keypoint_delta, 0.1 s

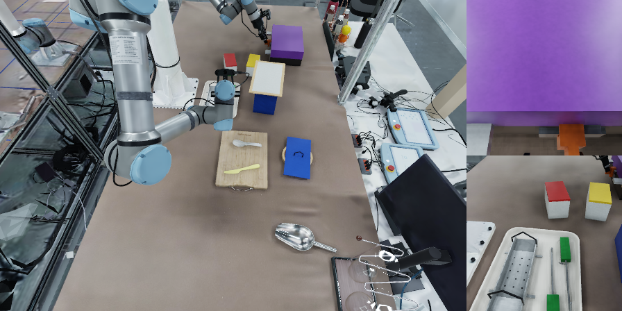R -33 818 928, -2 71 70, 100 1 2, 45. L 238 938 1645, 50 87 -6, -12 0 -99, 48. Camera 994, 1 82 57, 100 -1 0

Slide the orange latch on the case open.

R500500500504500500495500499 L501497517498500497500500506
